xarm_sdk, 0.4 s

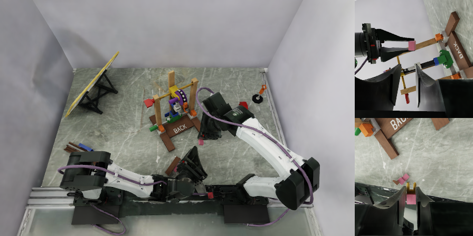R 207 -126 174, 35 28 -89, -5 -95 -32, 17. L 133 -88 180, 79 -58 -20, 2 35 -94, 27. Camera -180 -11 963, 51 -2 -86, -1 -100 1
right.set_servo_cartesian([207.3, -125.9, 174.1, -160.5, -18.7, -9.3])
right.set_gripper_position(165)
left.set_servo_cartesian([133.4, -88.3, 179.8, -101.8, 16.6, -129.8])
left.set_gripper_position(261)

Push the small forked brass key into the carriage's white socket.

right.set_servo_cartesian([204.2, -122.9, 180.9, -158.7, -19.3, -10.4])
right.set_gripper_position(0)
left.set_servo_cartesian([133.7, -88.2, 179.7, -101.9, 16.6, -129.8])
left.set_gripper_position(269)
